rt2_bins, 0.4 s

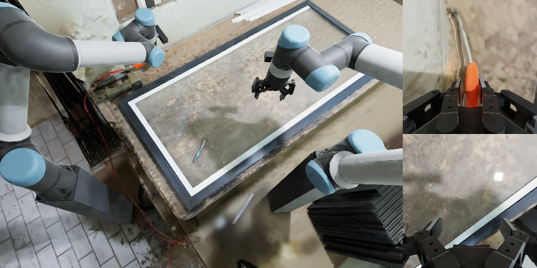R 229 -291 204, 0 0 -100, -14 -99 0, 85. L 618 206 44, 17 12 -98, -83 -52 -21, 24. Camera -285 -7 958, 44 -2 -90, -6 -100 -1

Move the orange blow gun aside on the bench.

0 128 128 128 128 128 128 0 116 87 121 117 121 151 255
